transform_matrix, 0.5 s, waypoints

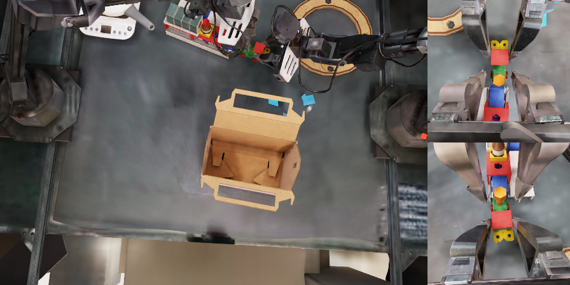R 158 -81 71, 27 74 -61, 94 -35 -1, 27. L 169 -47 95, -6 -27 -96, -96 28 -2, 37. Camera -259 20 928, 20 0 -98, 6 -100 1
right matrix: 0.222 0.938 0.266 0.158 0.573 -0.347 0.743 -0.081 0.789 -0.012 -0.614 0.071; gripper: 0.027
left matrix: -0.271 -0.961 -0.056 0.169 -0.923 0.276 -0.269 -0.047 0.273 -0.021 -0.962 0.095; gripper: 0.037

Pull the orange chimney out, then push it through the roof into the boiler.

right matrix: 0.222 0.938 0.267 0.158 0.572 -0.347 0.743 -0.081 0.789 -0.012 -0.614 0.071; gripper: 0.000
left matrix: -0.280 -0.958 -0.058 0.168 -0.922 0.285 -0.262 -0.049 0.268 -0.020 -0.963 0.090; gripper: 0.000
